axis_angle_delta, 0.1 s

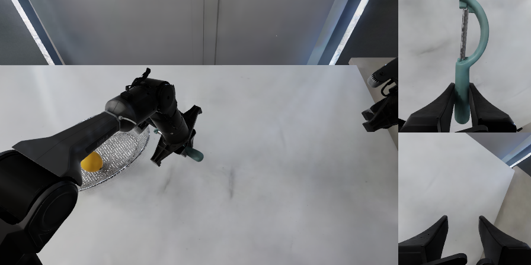R 375 -357 245, 55 5 -83, 47 -84 26, 46. L 339 73 128, 7 -20 -98, 80 -57 18, 21. Camera -22 32 714, 57 1 -82, 1 -100 0

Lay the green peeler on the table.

right gripper: 4.6
left position: -1.1 -3.8 -0.1; rotation: -0.15 -0.28 -0.95 8.8; gripper: 0.0
